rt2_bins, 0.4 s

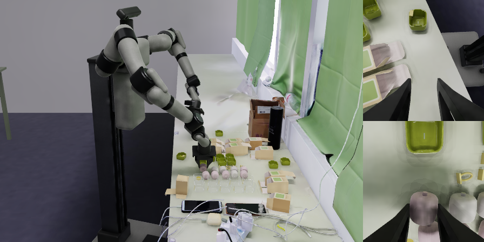R 427 -101 42, -10 27 -96, 95 32 -1, 32. L 278 173 117, -4 -64 -77, -100 5 0, 30. Base. Camera 848 -1666 844, -30 89 -34, 95 32 0

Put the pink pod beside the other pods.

0 128 128 120 128 128 129 179 128 128 128 128 128 128 168 128 128 128
